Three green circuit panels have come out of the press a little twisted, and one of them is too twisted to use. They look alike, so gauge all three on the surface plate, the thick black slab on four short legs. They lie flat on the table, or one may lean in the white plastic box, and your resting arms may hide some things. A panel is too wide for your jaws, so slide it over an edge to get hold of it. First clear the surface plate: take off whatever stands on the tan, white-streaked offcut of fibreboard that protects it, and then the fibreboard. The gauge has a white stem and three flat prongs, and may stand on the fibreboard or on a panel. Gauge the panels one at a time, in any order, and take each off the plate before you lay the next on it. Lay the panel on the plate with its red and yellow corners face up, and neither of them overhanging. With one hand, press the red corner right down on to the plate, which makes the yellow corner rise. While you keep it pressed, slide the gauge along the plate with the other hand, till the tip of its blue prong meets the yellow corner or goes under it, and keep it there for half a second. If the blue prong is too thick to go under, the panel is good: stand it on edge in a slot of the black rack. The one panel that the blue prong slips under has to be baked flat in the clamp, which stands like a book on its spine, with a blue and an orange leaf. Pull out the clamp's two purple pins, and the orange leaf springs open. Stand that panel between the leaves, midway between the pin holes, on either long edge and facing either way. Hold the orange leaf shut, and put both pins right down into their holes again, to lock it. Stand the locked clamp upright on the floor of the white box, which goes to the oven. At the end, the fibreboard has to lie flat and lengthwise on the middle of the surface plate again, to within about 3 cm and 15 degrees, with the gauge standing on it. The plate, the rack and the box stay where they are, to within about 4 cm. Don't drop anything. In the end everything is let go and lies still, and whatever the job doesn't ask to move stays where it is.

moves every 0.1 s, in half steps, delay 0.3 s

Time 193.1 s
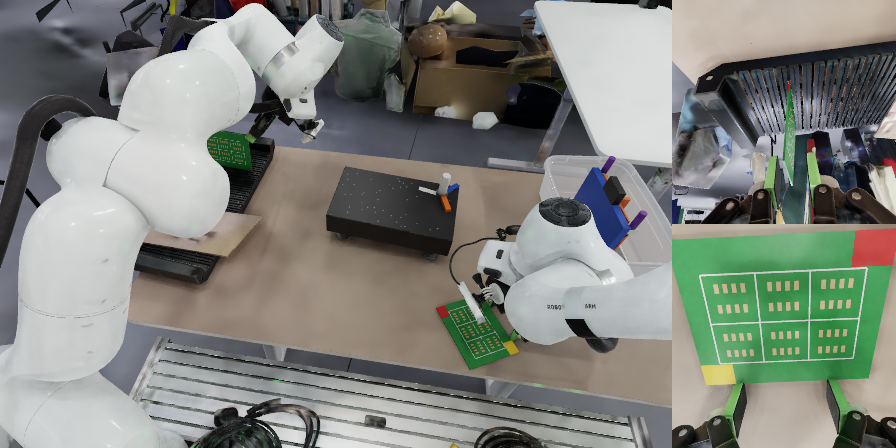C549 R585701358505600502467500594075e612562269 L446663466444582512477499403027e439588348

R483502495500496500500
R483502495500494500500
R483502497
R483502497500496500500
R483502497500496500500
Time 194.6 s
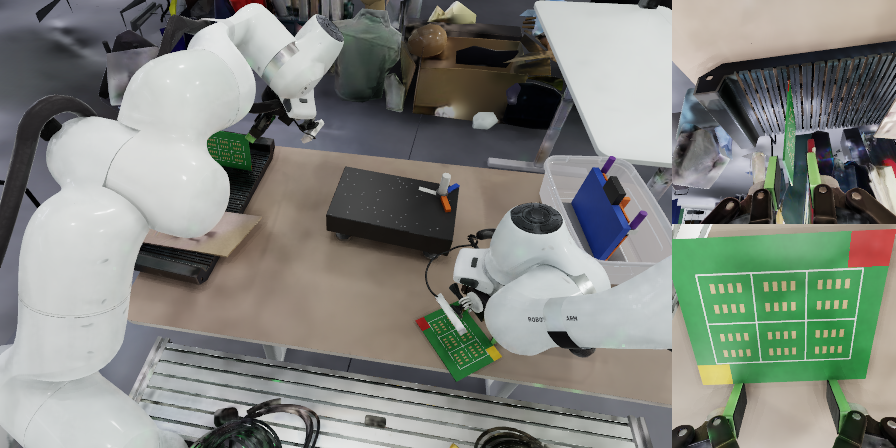C549 R574701355504600503455500589075e610562270 L446663466444582512477499403027e439588348

R485500495500496500500
R485502495500496500500
R483502495500494500500
R483502495500494500500
R485502495
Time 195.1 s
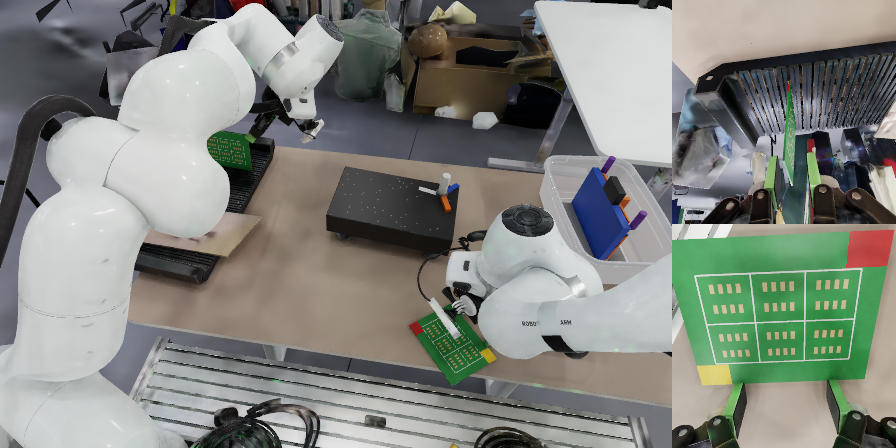C549 R570701354504600503452500588075e609562270 L446663466444582512477499403027e439588348

R484502493498496500500
R482502493498494500500
R482500493
R485500495500496500500
R484500493500496500500
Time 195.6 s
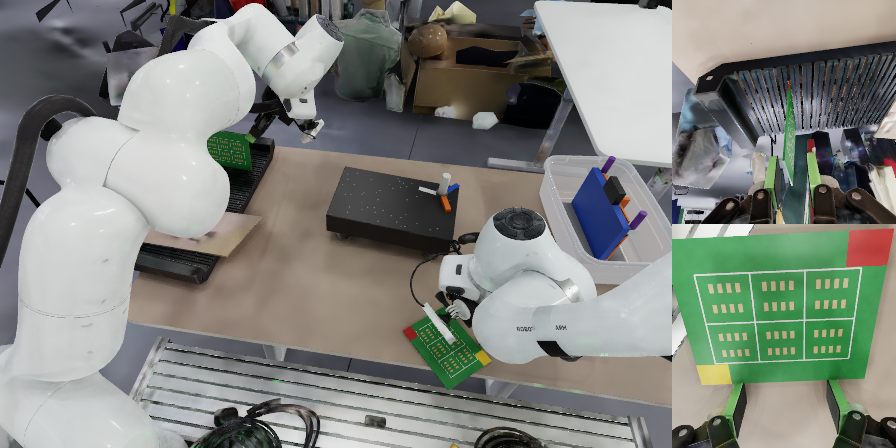C549 R567701353504600503447500585075e609562270 L446663466444582512477499403027e439588348

R489500496
R496500499
R500482502
R500462502
R488434492
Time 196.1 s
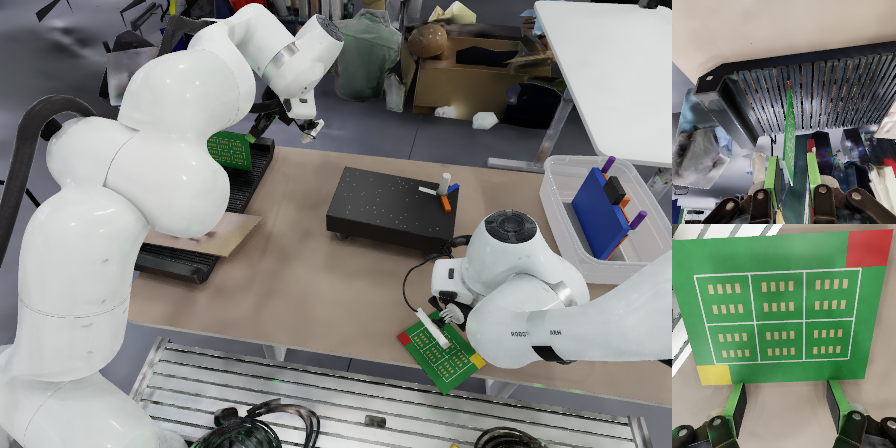C549 R563701351504600503445500583075e609562269 L446663466444582512477499403027e439588348

R476420482
R467418476
R469420477
R483454487
R495484495
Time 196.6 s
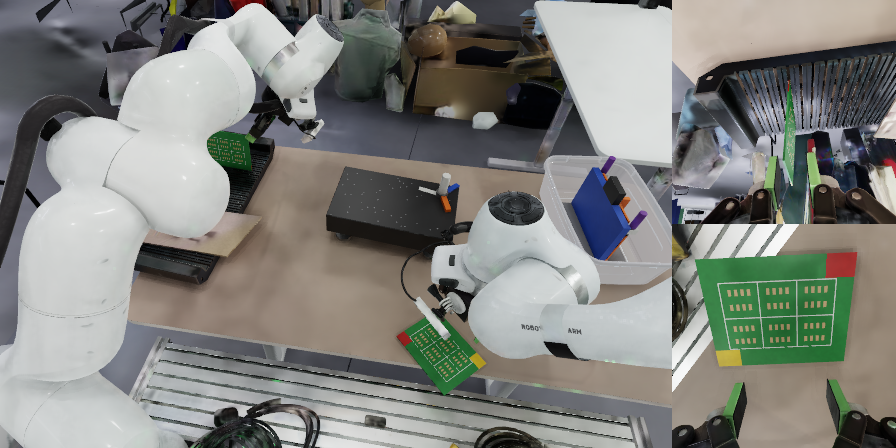C549 R560688350504600503444499583075e612562262 L446663466444582512477499403027e439588348

R502506500
hold
hold
hold
hold
